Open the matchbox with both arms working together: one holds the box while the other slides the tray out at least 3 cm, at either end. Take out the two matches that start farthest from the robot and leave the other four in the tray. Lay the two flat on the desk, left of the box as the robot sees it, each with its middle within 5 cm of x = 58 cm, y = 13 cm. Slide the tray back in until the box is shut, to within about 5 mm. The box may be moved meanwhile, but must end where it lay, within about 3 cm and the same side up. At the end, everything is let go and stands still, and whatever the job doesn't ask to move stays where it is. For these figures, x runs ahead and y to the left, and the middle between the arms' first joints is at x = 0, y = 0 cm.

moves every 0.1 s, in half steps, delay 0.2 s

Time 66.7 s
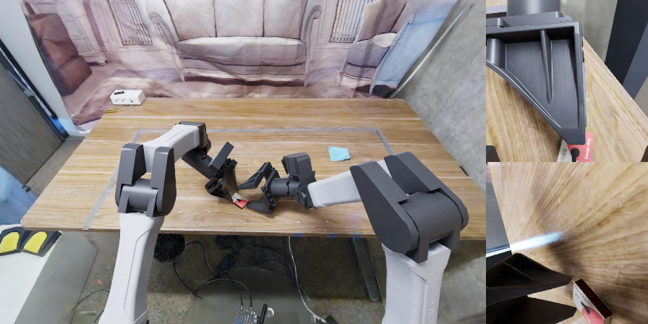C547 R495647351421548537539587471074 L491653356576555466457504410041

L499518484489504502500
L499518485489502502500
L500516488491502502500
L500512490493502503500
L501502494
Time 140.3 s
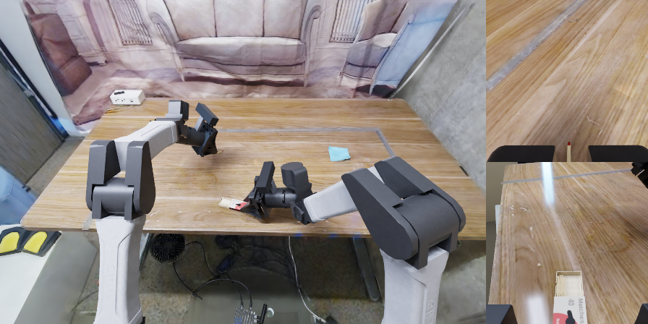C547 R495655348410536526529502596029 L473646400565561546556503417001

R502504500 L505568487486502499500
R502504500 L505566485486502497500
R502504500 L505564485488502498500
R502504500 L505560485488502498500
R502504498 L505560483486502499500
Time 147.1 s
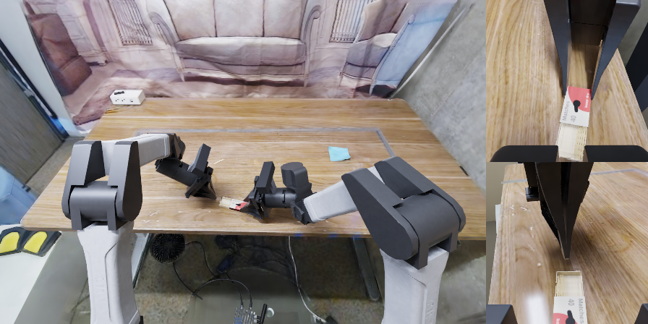C547 R495655348410536526529501596029 L476653354580559490489499401000

R502504500 L500506500
R502504500
R502504500
R500504500
R500504500
R502504500 L502500500
R502504500
R502504500 L508500502502502500500
R500504498 L510500500
R502504500 L521500498502506498500
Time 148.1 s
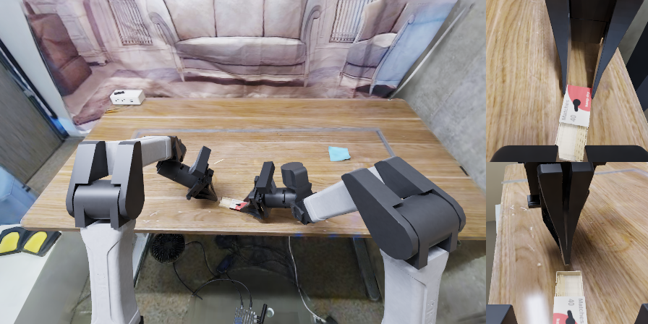C547 R495655348410536526529501596029 L476655354581558489489498401000

R502504500 L532502494502510498500
R502504500 L541500489502512498500
R502504500 L541500489504512501500
R502504500 L536500491504510501500
R502504500 L525500495502508500500
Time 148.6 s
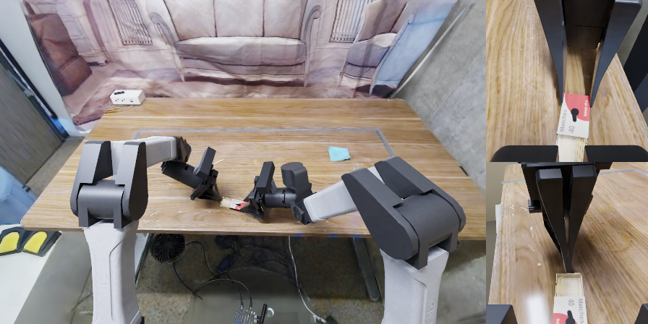C547 R495655348410536526529501596029 L481655353581558486484499401000

R500504498 L523500496502506500500
R500504498 L521500496502506500500
R502504500 L523500496502506500500
R502504500 L525500495502506500500
R502504500 L523500494502506500500
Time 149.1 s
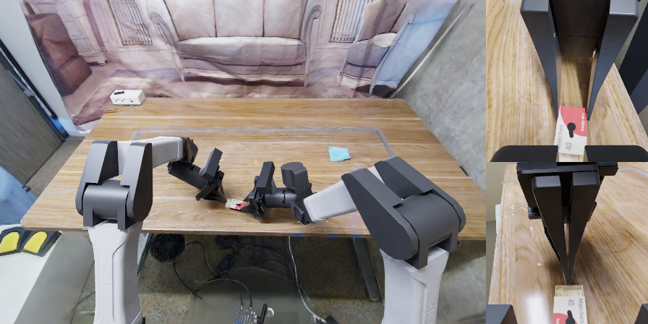C547 R495655348410536526528501596029 L484655352580558484480500402000

R502504498 L521500496502506500500
R502504500 L515500497
R500504500 L511500498
R500504500 L508500500
R502504500 L508500500
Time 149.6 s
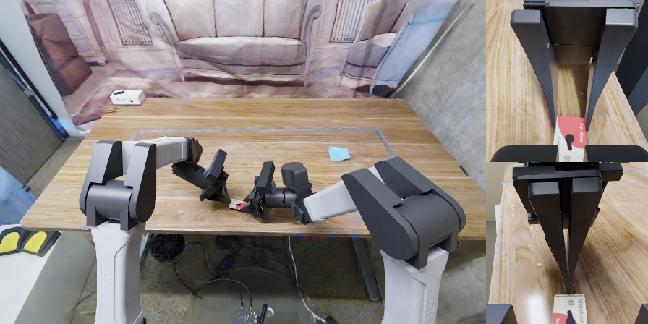C547 R495655348410536526528501596029 L487655351580557482478501402000

R502504500 L508500500
R502504500 L508500500
R502504500 L506500501
R502504500 L504500501
R502504500 L504500501
R500504498 L504500501
R500504500 L504500501
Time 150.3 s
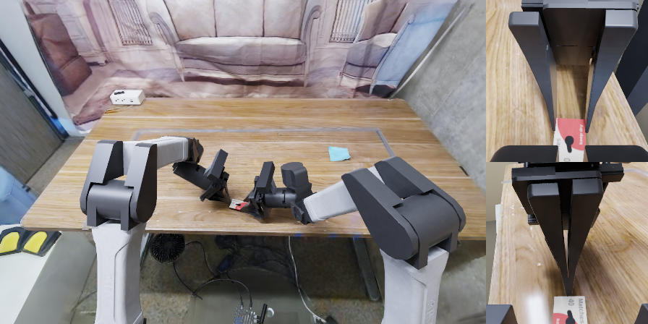C547 R495655348410536526528501596029 L487655351580558482477501403000

L504500501
R502504500
R502504500
R502504500
hold
R500502500 L500500502
R500500500500500500490 L494500501
R500498500 L487496502
L479494502
R500492500 L469486502500494500500
